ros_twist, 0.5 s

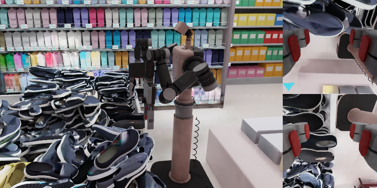R 356 -84 320, -1 16 -99, -100 2 1, 106. L 343 427 331, 1 -1 -100, 2 -100 1, 104. Camera 525 1774 1015, -10 -93 -34, -99 10 0

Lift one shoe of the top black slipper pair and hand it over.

right_twist: {linear: {x: -0.001, y: 0.003, z: 0.000}, angular: {x: 0.00, y: 0.00, z: 0.00}}
right_gripper: {position: 0.106}
left_twist: {linear: {x: 0.000, y: 0.000, z: 0.000}, angular: {x: 0.00, y: 0.00, z: 0.00}}
left_gripper: {position: 0.106}
